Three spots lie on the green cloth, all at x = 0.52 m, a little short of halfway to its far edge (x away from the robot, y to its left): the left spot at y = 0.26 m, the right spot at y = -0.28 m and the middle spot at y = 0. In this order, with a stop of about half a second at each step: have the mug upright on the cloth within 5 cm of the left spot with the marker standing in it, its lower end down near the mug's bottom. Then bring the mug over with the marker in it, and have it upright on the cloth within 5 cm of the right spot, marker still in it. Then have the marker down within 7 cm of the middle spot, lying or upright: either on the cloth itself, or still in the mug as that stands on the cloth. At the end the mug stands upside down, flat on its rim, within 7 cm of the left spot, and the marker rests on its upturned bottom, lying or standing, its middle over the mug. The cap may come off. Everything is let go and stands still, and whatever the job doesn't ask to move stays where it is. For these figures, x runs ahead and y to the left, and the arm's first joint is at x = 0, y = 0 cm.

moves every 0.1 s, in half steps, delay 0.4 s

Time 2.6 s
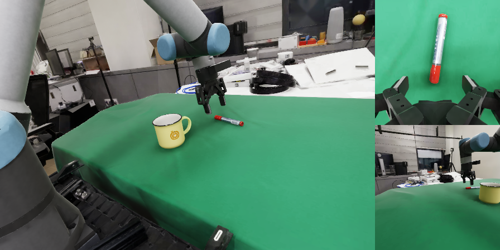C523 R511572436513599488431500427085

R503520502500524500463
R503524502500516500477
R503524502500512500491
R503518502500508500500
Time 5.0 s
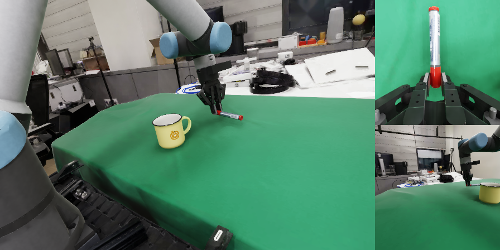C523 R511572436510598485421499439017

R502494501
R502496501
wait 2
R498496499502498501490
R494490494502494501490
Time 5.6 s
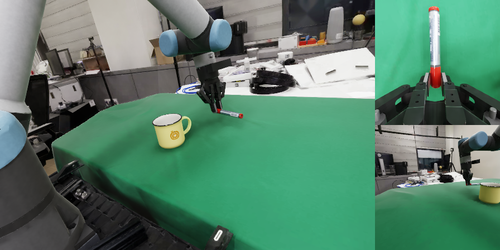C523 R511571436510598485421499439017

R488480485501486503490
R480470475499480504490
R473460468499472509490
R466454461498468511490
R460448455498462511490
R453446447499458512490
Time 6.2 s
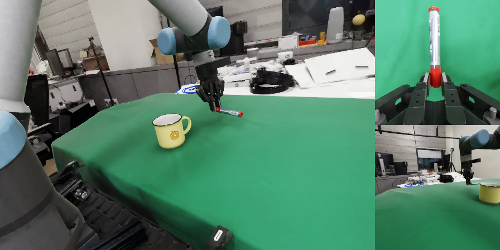C523 R510568435510599487424499434017

R448444441499452512490
R443446438500450514490
R437448436501448513490
R433450434501448513490
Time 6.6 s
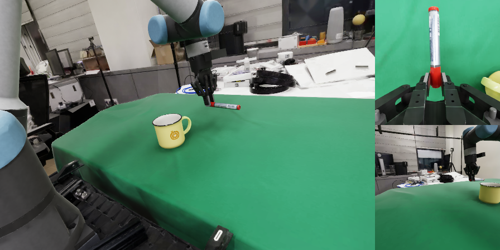C523 R504559428507599488440494420017

R429454434501446513490
R429460434503446514490
R428466435504446512490
R429470436505448511490
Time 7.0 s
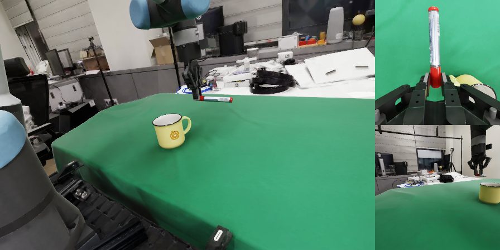C523 R494549418503599490469491405017

R432476440505450511490
R435482445505454511490
R438488452503458509490
R445492456504464508490
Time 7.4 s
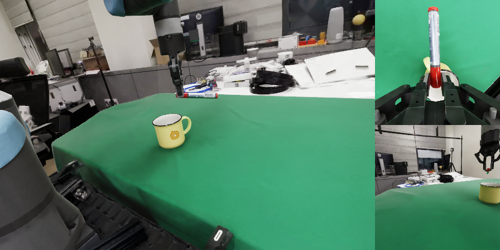C523 R481541406498600492503492400017

R452496464503468507490
R460498469504474505490
R469500477502480504490
R481502485502488504490
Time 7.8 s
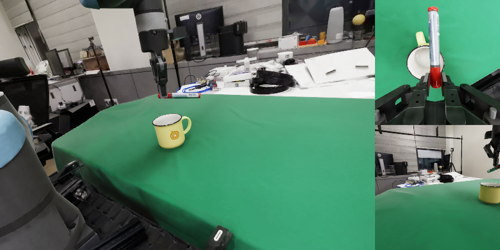C523 R470538397495600495532496405017

R493502493
R498504496
R497504498
R497504498
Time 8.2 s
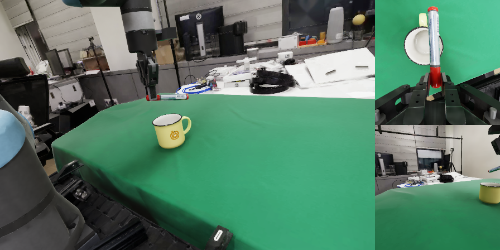C523 R463537392493600496546500411017

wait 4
R493498503491500513490
R486496507485500526490
R482494512480500537490
R481496514481500536490
R484496513480500537490
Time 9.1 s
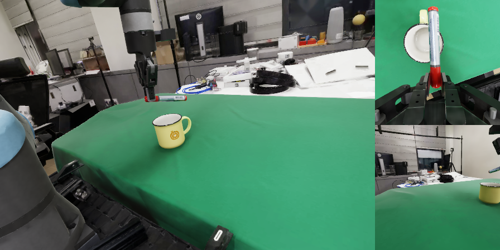C523 R462537391491600496548500412017

R484496513481500536490
R487500513480500537490
R488506514481500536490
R497518512483500529490
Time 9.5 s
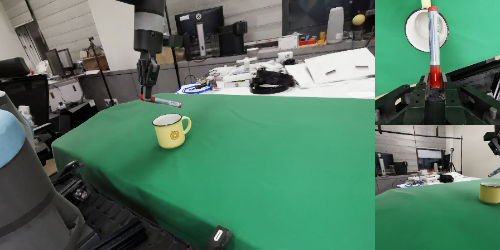C523 R459536393471594484547500412017

R503526509487500523490
R507530507490500519490
R507524507493500514490
R509524508495500511490
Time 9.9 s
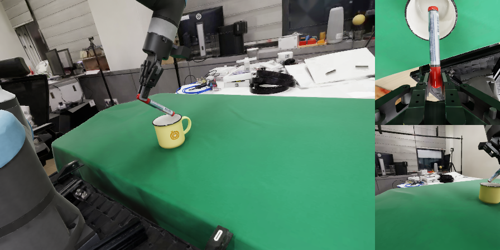C523 R456536394452584474547500412017

R510526507496500507490
R512530508496500507490
R511530505497500505490
R513528506
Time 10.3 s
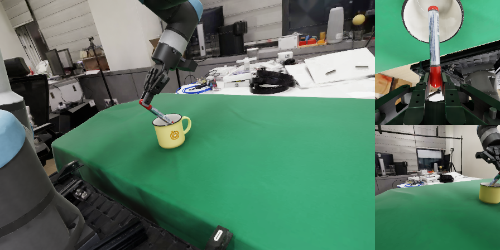C523 R457541396441574469547500412017

R511526505
R510524507
R511522505
R509520504
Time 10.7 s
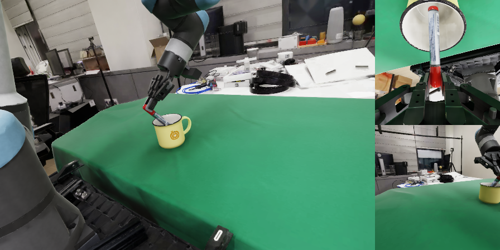C523 R458545397438571467547500412017

R509518504
R505512503
R505512503
R506512502
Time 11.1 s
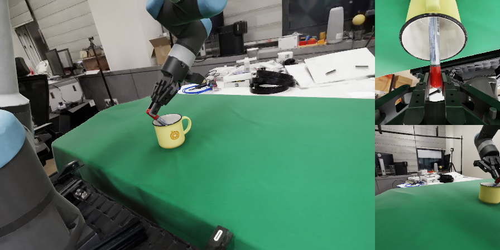C523 R460550397438571467547500412017

R506512502
R504508501
R502508501
R502506501
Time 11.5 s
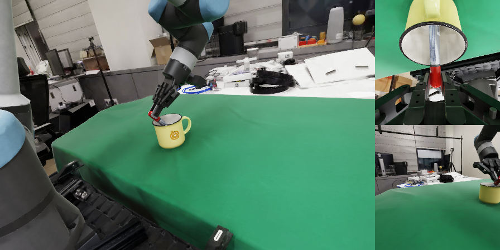C523 R460552398438571467547500412017

R502506501
R502502501499500502531
R502502501499500502531
R502502501500498500531
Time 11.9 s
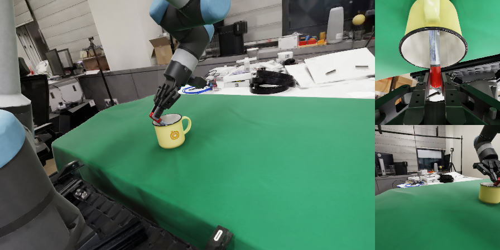C523 R461553398438571467547500412017

R502502501500498500523
R503490502500500500511
R507478504
R511472505
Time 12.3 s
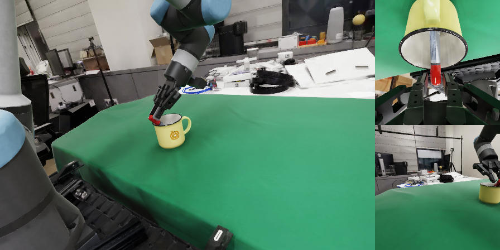C523 R461553398437571467547500412025

R509480504
R504490501
R502496501
R502496501
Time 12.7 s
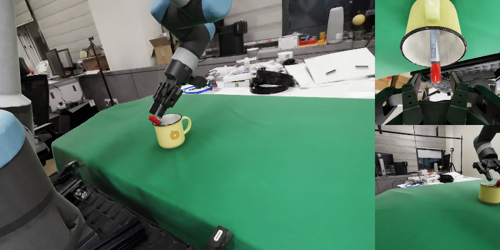C523 R462551398437570467547500412048

R502496501
R502496501
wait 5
R518500509
R557502533498500503500
R603510558497500505500
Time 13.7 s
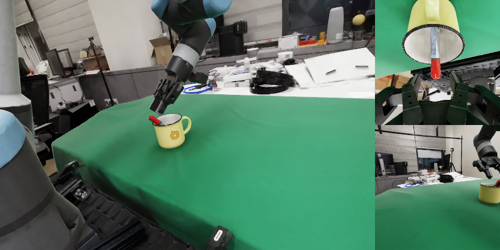C523 R462550399438571467547500412048

R629520573496500509500
R623528567497500508500
R589526547498500506500
R543516519
R511508502
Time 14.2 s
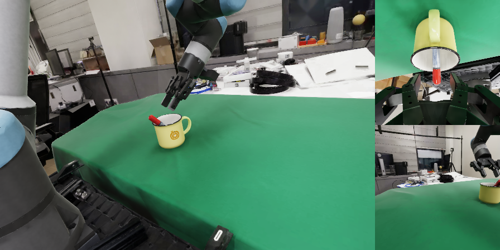C523 R474550406437569466547500412048

R499506497
R499506497
R499506497
R498504499
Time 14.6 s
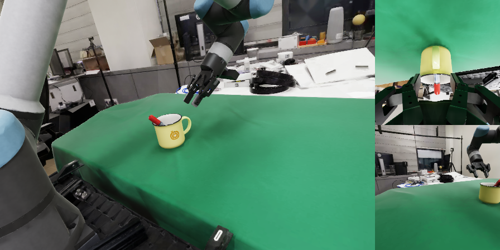C523 R488553414435568466547501412048

R498504499
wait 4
R497512498499500502500
R494524498498500503500
R491532496497500505500
R491532496
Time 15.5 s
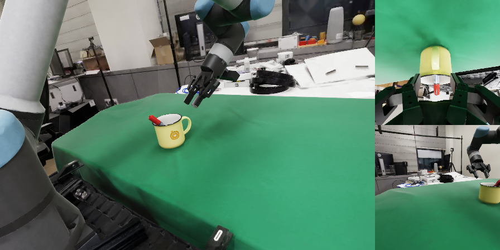C523 R488553413434567465547500412048

R492520497
R492520497
R491520496499500502500
R486526496
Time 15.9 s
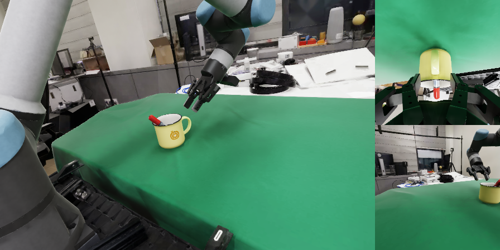C523 R487557413433565465547500412048

R488522497
R488520497
R491514499
R491512499
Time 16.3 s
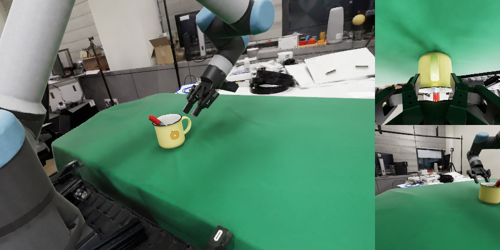C523 R486561412433565464547500412048

R491512499
R494510498
R497504501500500500492
R499500502500500500492
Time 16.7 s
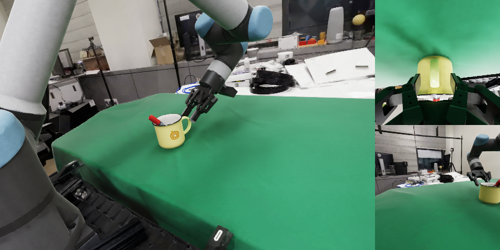C523 R485565411432564464547500412048

R499498502500500500487
R499498502500500500494
R499498502500500500490
R501498503500500500495
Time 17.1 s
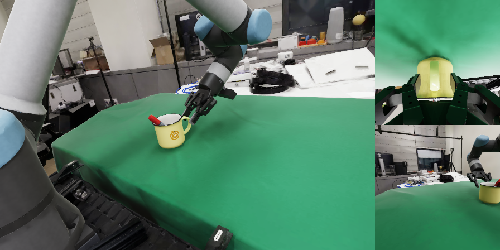C523 R484566410432564464547500412044

R501496503500500500465
R501492503500500500469
R499490502500500500470
R500488500500500500484
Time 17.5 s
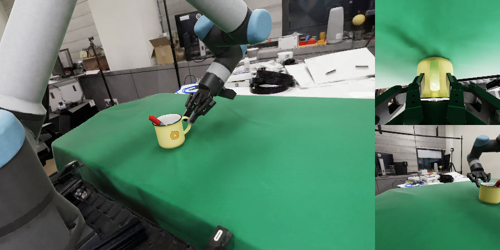C523 R484566411432564464547500412033

R502478501501500498485
R502466501501500498485
R503460502501500498485
R502472501
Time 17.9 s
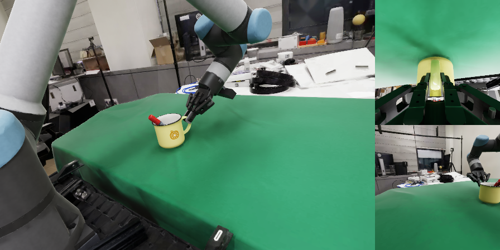C523 R483565411432564464547500412015

R503484502
R502492501
R502492501
R502492501
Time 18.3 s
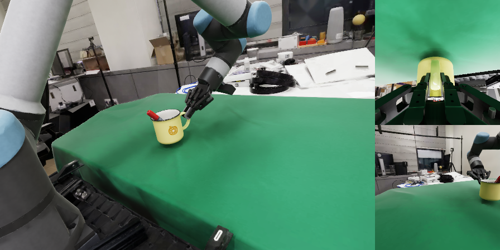C523 R483561411432564464547500412015

R502492501
R502494501
hold
hold
hold
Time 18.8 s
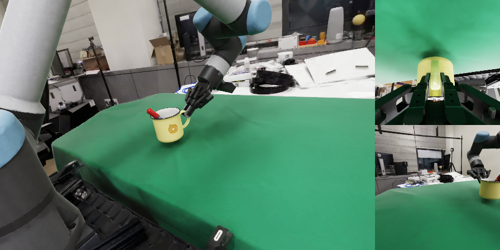C523 R484560411432564464547500412015

R491502521501504498490
R468508577501516496490
R438512648501530496490
R408514701499542497490
R392510711501544503490
R395506685499538504490
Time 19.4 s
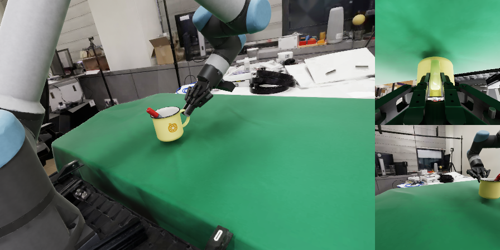C523 R483560413432565465545500411015

R422504626498526506490
R463506557498512503490
R488508514
R500510500
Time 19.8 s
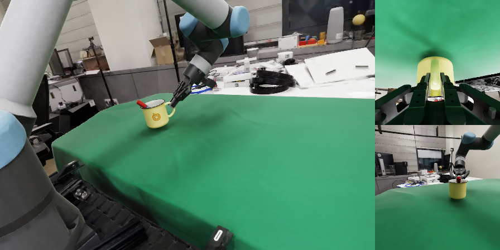C523 R467560447427566483523500403015

R500508500
R500508500
R500508500
R500506500
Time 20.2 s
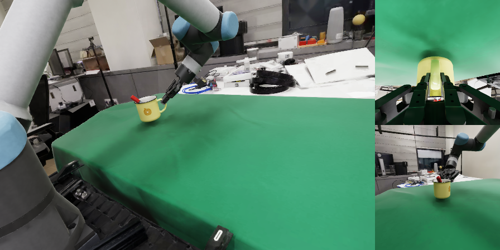C523 R459560458424565489514500401015

hold
hold
hold
R500510500
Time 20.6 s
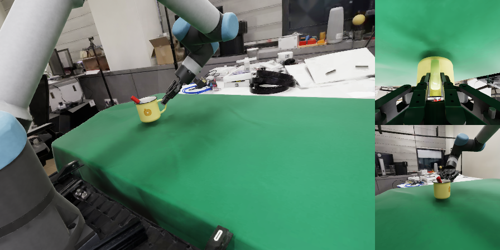C523 R459561458424564489514500401015

R500518500
R500522500
R498514499
R499512497
R498512496
R498512496
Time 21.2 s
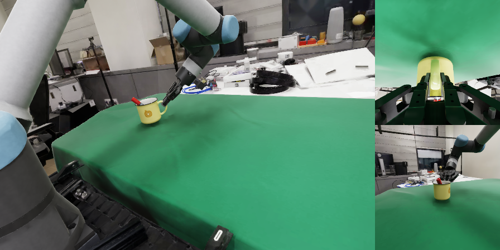C523 R460563458424564489514500401015

R497508498
R498504499
R499504497
R499502497500500500514
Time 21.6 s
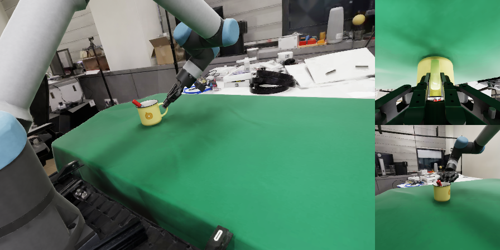C523 R460565459424564489514500401015

R499502497500500500513
R498502499500500500513
R500500500500500500507
hold
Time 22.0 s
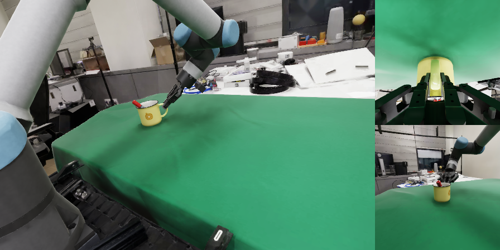C523 R460565458424564489514500401015

hold
hold
hold
hold
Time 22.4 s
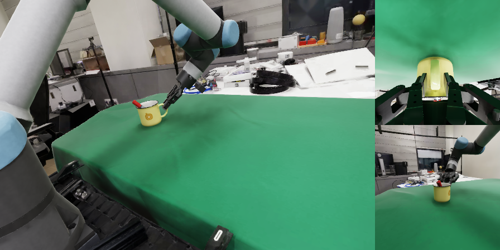C523 R460565458424564489514500401028

hold
R500498500500500500472
R500494500500500500472
R500490500500500500472
R500488500500500500485
R502476501500500500485
R502466501503500499485
R503456502
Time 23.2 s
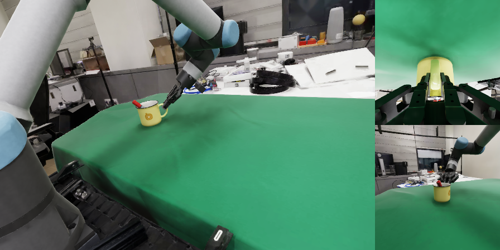C523 R459565458424564489514500401015

R503468502
R503480502
R503490502
R503490502
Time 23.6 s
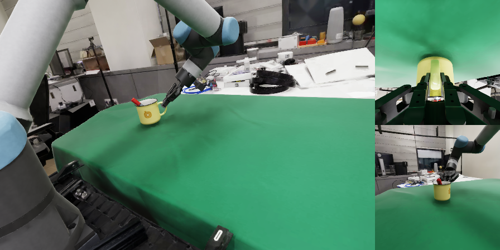C523 R459562458424564488514499401015

R502494501
R501496503
hold
hold
